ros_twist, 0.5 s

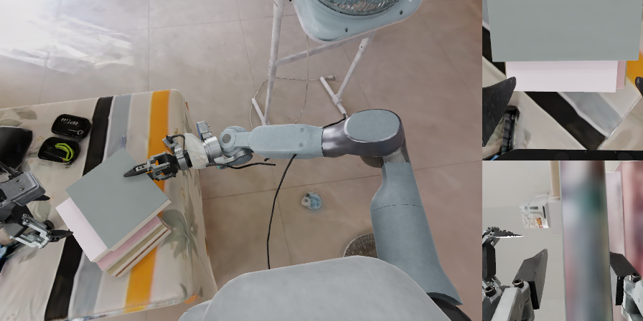R 399 296 141, -24 97 2, 1 2 -100, 46. L 292 406 232, 16 -23 -96, -81 -59 1, 101. Camera 105 47 788, 42 -6 -90, -14 -99 0

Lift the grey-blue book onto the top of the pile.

right_twist: {linear: {x: 0.040, y: -0.116, z: 0.009}, angular: {x: 0.00, y: 0.00, z: 0.00}}
right_gripper: {position: 0.047}
left_twist: {linear: {x: 0.000, y: 0.000, z: 0.000}, angular: {x: 0.00, y: 0.00, z: 0.00}}
left_gripper: {position: 0.101}
